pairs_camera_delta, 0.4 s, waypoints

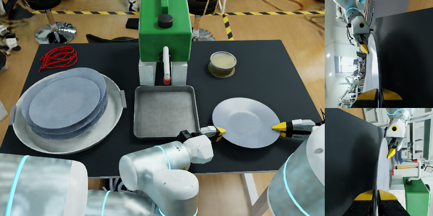R 405 76 979, -94 1 35, -24 -74 -63, 3. L 213 87 965, 83 -17 52, -22 77 60, 3. Camera 845, 1 -63 -78

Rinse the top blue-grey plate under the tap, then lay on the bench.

R: position x=+2 y=+2 z=+6 rotation rx=-0.1 ry=-0.4 rz=-0.1 grip=-3 | L: position x=+2 y=+0 z=+10 rotation rx=+0.2 ry=-0.8 rz=-0.1 grip=-3
